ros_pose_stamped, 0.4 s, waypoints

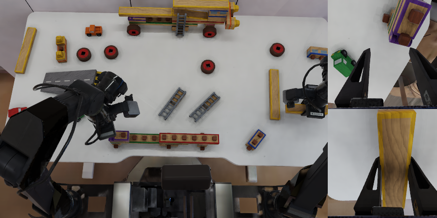R 305 -439 53, -3 0 -100, 99 -10 -3, 31. L 224 200 118, 0 -1 -100, -96 -29 0, 50. Camera -1 33 954, 32 0 -95, 0 -100 0
right_pose: {position: {x: 0.3050, y: -0.4391, z: 0.0527}, orientation: {x: -0.741, y: -0.671, z: 0.011, w: 0.008}}
right_gripper: {position: 0.0312}
left_pose: {position: {x: 0.2244, y: 0.1997, z: 0.1185}, orientation: {x: 0.802, y: -0.597, z: 0.004, w: 0.002}}
left_gripper: {position: 0.0503}

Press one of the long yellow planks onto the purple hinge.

right_pose: {position: {x: 0.2922, y: -0.3956, z: 0.0694}, orientation: {x: -0.835, y: -0.551, z: 0.005, w: 0.001}}
right_gripper: {position: 0.0000}
left_pose: {position: {x: 0.2548, y: 0.2363, z: 0.1264}, orientation: {x: 0.916, y: -0.399, z: 0.028, w: 0.023}}
left_gripper: {position: 0.0557}
